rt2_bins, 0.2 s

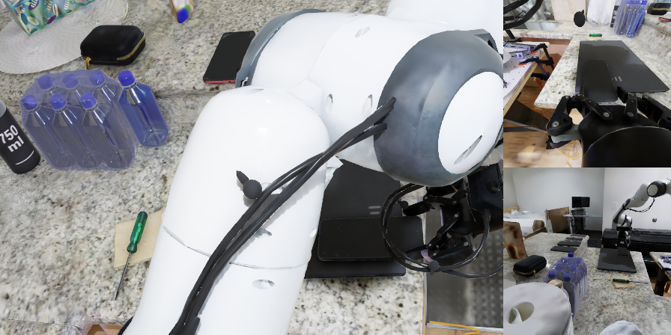R 418 -215 34, 7 88 -47, 100 -8 0, 79. Camera -144 -184 789, 69 21 -69, 6 -97 -24

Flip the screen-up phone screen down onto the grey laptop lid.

0 128 129 128 128 128 128 127
